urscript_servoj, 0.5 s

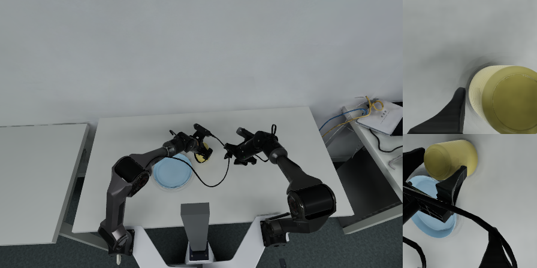R joints 11 81 -52 28 53 18, 269 -158 153, 17 42 -89, -33 -83 -45, 41. L joints -42 119 -83 1 31 -2, 373 -40 72, 35 -30 -89, -67 -74 0, 84. Camera -160 -26 998, 55 -1 -83, -5 -100 -2
servoj([0.1926, 1.4172, -0.8997, 0.4925, 0.9167, 0.3198]) # right
rq_move(153) # right
servoj([-0.7338, 2.0793, -1.4494, 0.0184, 0.5389, -0.0345]) # left
rq_move(47) # left

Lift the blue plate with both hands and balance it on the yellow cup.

servoj([0.3953, 1.4804, -0.9348, 0.4583, 0.8105, 0.5129]) # right
rq_move(169) # right
servoj([-0.5625, 1.8370, -1.3304, -0.1560, 0.7799, 0.0170]) # left
rq_move(84) # left
